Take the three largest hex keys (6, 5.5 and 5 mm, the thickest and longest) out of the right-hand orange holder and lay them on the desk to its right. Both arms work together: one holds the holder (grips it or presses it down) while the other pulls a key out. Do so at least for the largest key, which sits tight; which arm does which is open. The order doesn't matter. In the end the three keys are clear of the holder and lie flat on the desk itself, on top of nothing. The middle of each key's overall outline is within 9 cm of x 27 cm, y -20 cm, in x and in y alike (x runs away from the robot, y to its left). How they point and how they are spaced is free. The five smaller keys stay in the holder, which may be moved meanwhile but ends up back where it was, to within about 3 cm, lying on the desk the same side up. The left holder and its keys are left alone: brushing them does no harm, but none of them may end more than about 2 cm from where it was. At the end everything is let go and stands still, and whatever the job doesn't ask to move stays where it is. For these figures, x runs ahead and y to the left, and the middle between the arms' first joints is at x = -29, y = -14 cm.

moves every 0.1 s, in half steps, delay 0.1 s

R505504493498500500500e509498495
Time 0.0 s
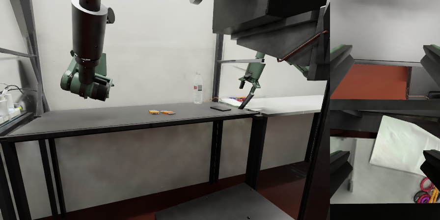C512 R632532520486595526464470588076e704497483 L425529433498600500593502536076e427506388

R521514475492500501500e536492483 L504498501
R538528446484498502500e567482464 L504498501
R554536417476498504500e595470447
R567534391470498504500e612452435
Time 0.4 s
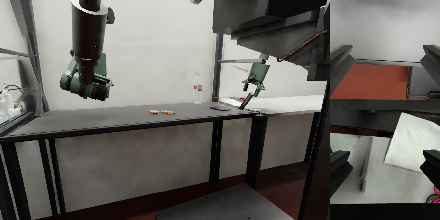C512 R636535514485597521463475589076e710496480 L425529433498600500593502536076e426506388

R572524372466500505500e619432430
R570512358460504506500e613414431
R561492355458506504500e600402441
R552476361460506502500e582394455
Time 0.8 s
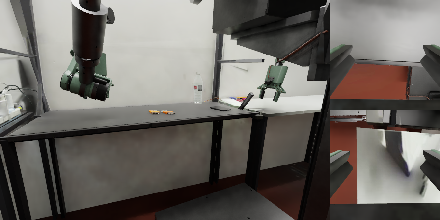C512 R651540483480598492464500593076e736480465 L425529433498600500593502536076e426506388

R538466373462508504500e565396464
R529462395466510503500e549406473
R519468422474510500500e530428485
R508478456486506498500e514458496
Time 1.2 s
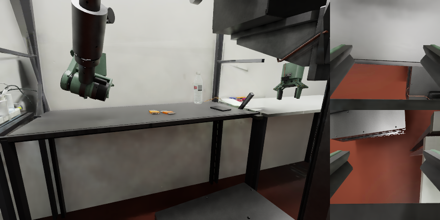C512 R658534460477592470468522592076e749461457 L425529433498600499593502536076e426506388

R502490486e504484499
hold
hold
R499498504
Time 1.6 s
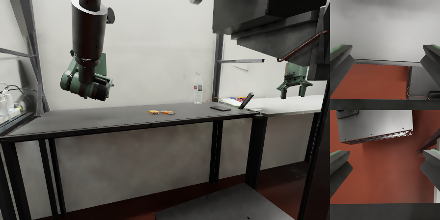C512 R659532454476591465470528591076e750457457 L425529433498600499593502536076e426506388

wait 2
R488504498501502504500e501508492
R455518495500508512500e495536481
R409532489500516524500e485574468
R366538483499522535500e473604453
R329530479496524543500e454624448
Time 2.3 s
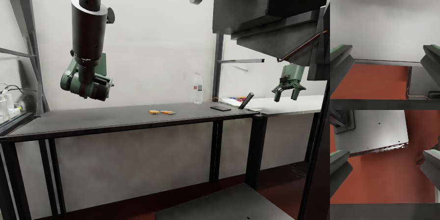C512 R645536452462586467475525594076e748467452 L425529433498600499593502536076e426506388

R300512471495524549500e435638443
R285488467495526551500e418638439
R282460460494524553500e404628437
R291432456492520554500e394614441
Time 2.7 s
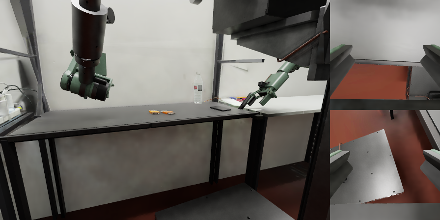C512 R602537446428565475485521597076e734494440 L425529433498600499593502536076e426506388

R312412457491516550500e393596449
R349410462494514541500e405574457
R392422469494510531500e426550466
R436450479497504519500e455528480
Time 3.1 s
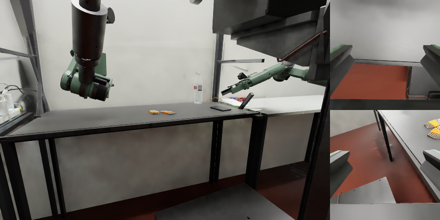C512 R566520437409536482489522597076e714513430 L425529433498600499593502536076e426506388

R476480491499500508500e481510495
R496496499
hold
hold
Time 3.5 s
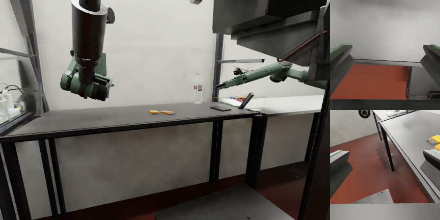C512 R560515434406530482489522597076e709516428 L425529433498600499593502536076e426506388

hold
R497504505500502500500e495502497
R487512518502506498500e485508492
R473522534503512495500e470516490
R459532549503516495500e458522486
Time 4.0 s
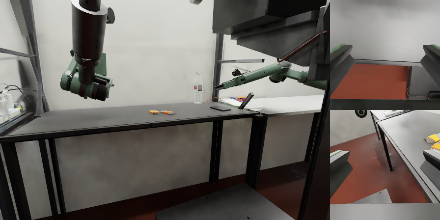C512 R558517437406531485492522597076e706517427 L425529433498600499593502536076e426506388

R448538560503520495500e444526480
R443544569505524495500e434526477
R438546572505526495500e424526475
R434546572505526493500e413526472
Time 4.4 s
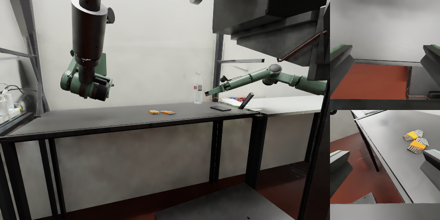C512 R547526451406535502509519598076e694522422 L425529433498600499593502536076e426506388

R431544569505526491500e405522474
R430542563503526492500e403516470
R433536554505524493500e405510470
R433528542505522493500e407504469
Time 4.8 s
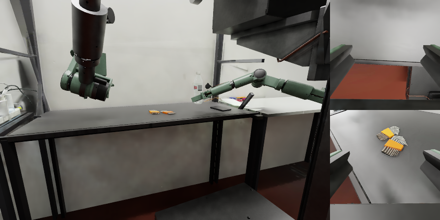C512 R533536466411541522530515594076e675526416 L425529433498600499593502536076e426506388

R434522534505518493500e409500471
R439516525503516493500e415496470
R446512518503514495500e427492472
R451504509505512495500e438490475
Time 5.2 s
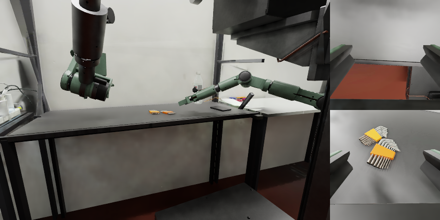C512 R520541473417544535543510590076e657526410 L425529433498600499593502536076e426506388

R460502504503508495500e449490481
R472500502504504497500e464492487
R484498500e480496491
R494498501e492498497
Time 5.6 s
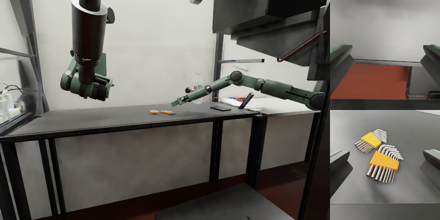C512 R513542474420545540548507587076e647525406 L425529433498600499593502536076e426506388

hold
hold
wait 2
R491506505500502500460 L509500507500500500492
R481512509500502500460 L520502513500500500492
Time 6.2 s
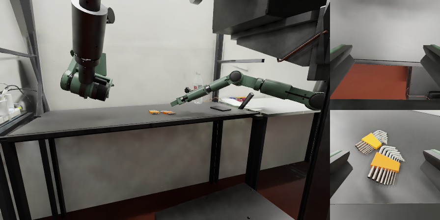C512 R512542474421545541548507587072e646525407 L425529433498600500593502536075e427506388

R477514509500500500460e497508547 L523500517500500500494
R481510511500500500479e505512558 L518500513e486490504
R487516510502498500472 L520500513500500500496e482488501
R487522508500500500478 L520500515
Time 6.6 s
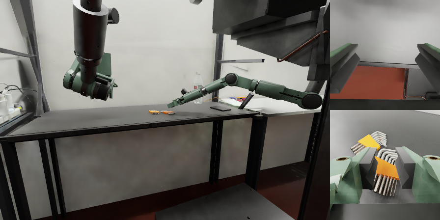C512 R508545477421545541549507587018e645526413 L430529436498600500593502536067e428505390

R491520505500500500487 L518500513
R496518503e511506537 L518500513
R498522500e516508542 L520500515e486488504
R502522502 L518498513500500500495e478486501
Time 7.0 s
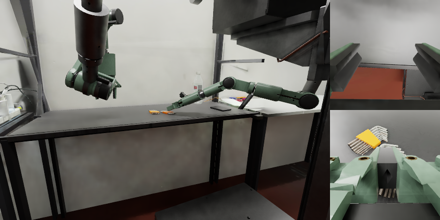C512 R506549477420545541549509587000e646526417 L433529439498600499593502536063e428504392

R506518501 L514498510500502500495
R512510502 L514500510500500500493
R517506506e521504529 L516500510
R513506504e517504534 L511500506e484488500
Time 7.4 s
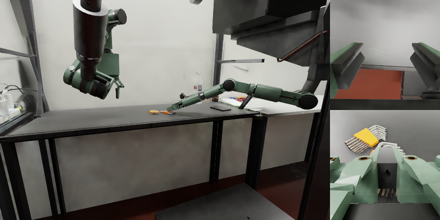C512 R506550478420543541549508587000e648527421 L437529442498600499593502536056e426502393

R513504506 L509500507e475484498
R517504506 L509500509
R515506506 L511500508
R513506504 L509500507500500500495
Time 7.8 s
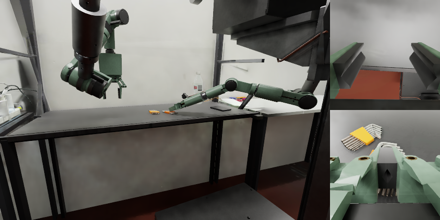C512 R509550479420543541549507587000e651528425 L439529443498600500593502536055e424500394

R513504504e514502524 L509500507500500500495e484488500
R513506504e514502526 L509498507e480486499
R511506506 L505498505
R508504503 L505500503
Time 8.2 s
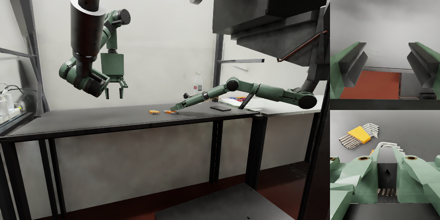C512 R511550480420543541548508587000e654528429 L441529445498600500593502536050e423499395

R508504501 L505500503
R508506503 L505500503e486490500
R508506503e509500517 L507500503e482488499
R508504501e509500519 L505500503
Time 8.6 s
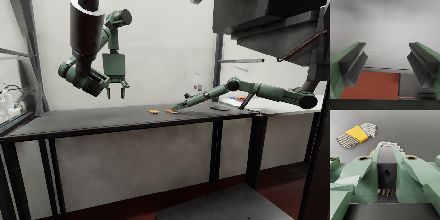C512 R513550481420543541549508587000e656528430 L443529446498600500593502536050e422497395

R507504503 L503500504
R507506503 L503500504
R507506503 L505500503
R506504501 L505500503e488490500
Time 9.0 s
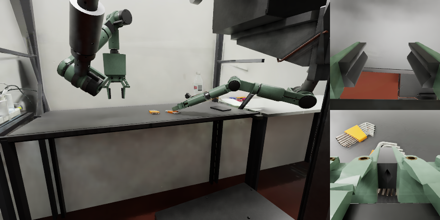C512 R513550481420543541548507587000e657528432 L443529446498600500593502536050e421496396

R504502499 L503500504500500500495e484488498
R502502500 L502498502502502500495
R500500500 L502498502
L503500504
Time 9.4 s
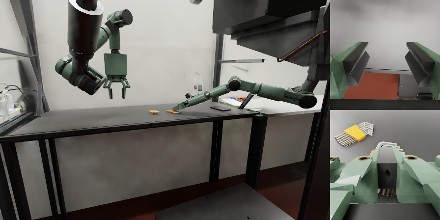C512 R514550481420543541549507587000e657528432 L444529447498600500593502536045e420495396

R500498500e500500514 L505500503
Re498500516 L504500501
R498498502 L505500503
R498496500 L503500504e490490501
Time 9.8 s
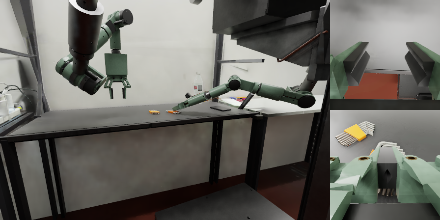C512 R514550481420544541549508587000e657528434 L445529447498600500594502535045e420495396

Le488490500
hold
hold
hold
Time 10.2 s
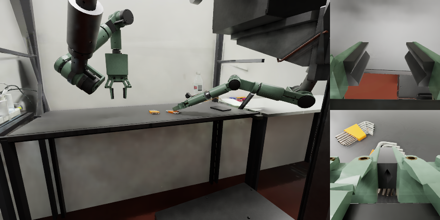C512 R514550481420544541549507587000e657528434 L445529448498600500594502535045e419494397

L509504505498496500500e505500507
L532516524498488500500e521500521
L562528547500480502500e542502538
L586538564501474504500e562500553
L606544575501470508500e580496563
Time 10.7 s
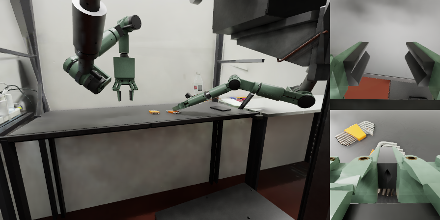C512 R514550481420544541549507587000e657528434 L455534455497600499588503547045e426494402

L619546583506466511500e595490569
L624542587512464514500e603486568
L621536583516466516500e608480561
L613528578519470517500e607476553
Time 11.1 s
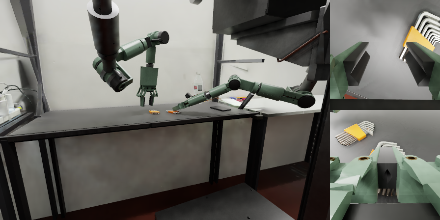C512 R514550481420544541549507587000e657528434 L479544472488599503571507570045e445492416

L602518572523474517500e599474544
L584508560522480515500e584476532
L561502546520486509500e562480521
L538498527513492504500e536488511
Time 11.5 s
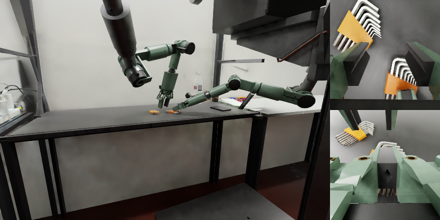C512 R514550481420544541549507587000e657528434 L498548485476596513557503582045e464487424

L514498510e515496504
hold
hold
hold
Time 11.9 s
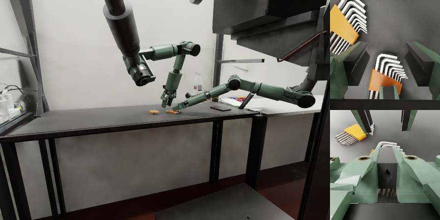C512 R514550481420544541549507587000e657528434 L502547489473595517554500584045e468486425

hold
L500506498e498498500
L501518496500496500500e496496503
L501522496e496494503
L502510498e498496502
L500502500
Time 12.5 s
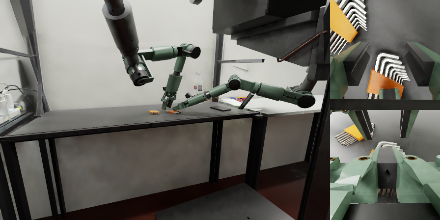C512 R514550481420544541549507587000e657528434 L502550488473595517553500585045e467486426

hold
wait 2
L502504498e500498502
L504514497e498496502
L504518497500498500500e498496502
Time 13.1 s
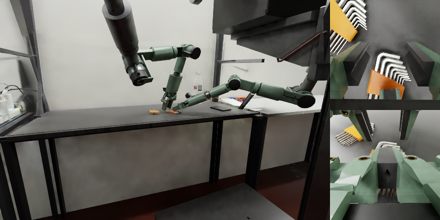C512 R514550481420544541549507587000e657528434 L503551488473595517552500585045e467485426

L502510498e500496502
hold
hold
hold
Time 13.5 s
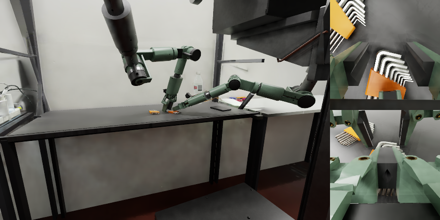C512 R514550481420544541549507587000e657528434 L503553488472595517552500586045e467485426

hold
L502498500e500498502
Le501496504
Le499496504
Le500496502
hold
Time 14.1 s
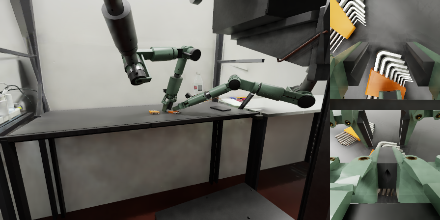C512 R514550481420544541549507587000e657528434 L503553488472595517551500586045e466484426

hold
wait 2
R502508500 L502500500500500500475
R506514499 L500500500500500500475
R504508499 L500500500500500500484
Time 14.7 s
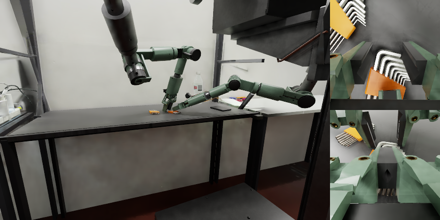C512 R514550481420544541548508587000e657528434 L503553488472595517551500586035e466484427

R502504500 L500500500500500500488
R502504500 L500500500500500500488
R502504500 L500500500500500500488
R502504500 L498498502
R502504502 L496496503
R502504500 L493496507e488480512
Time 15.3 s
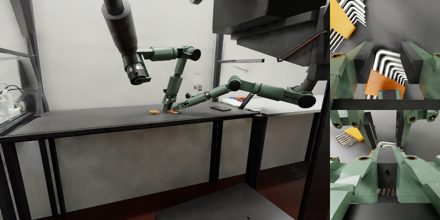C512 R514550481420543541548508587000e658528434 L503553488472595517551500586032e466484427

R502504500 L490496512e486476514
R502504500 L484496515
R502504500 L480496517
R502504500 L479498519
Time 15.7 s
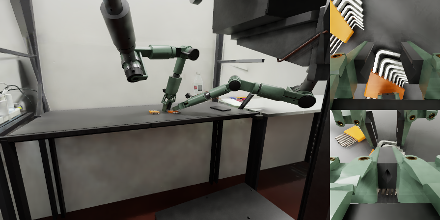C512 R514550481420543541549508587000e658528434 L502553489473595516552500585032e464481428

L481498519
L481496519
Re500500512 L481496519e487480510
Re500500514 L480498517e487480510
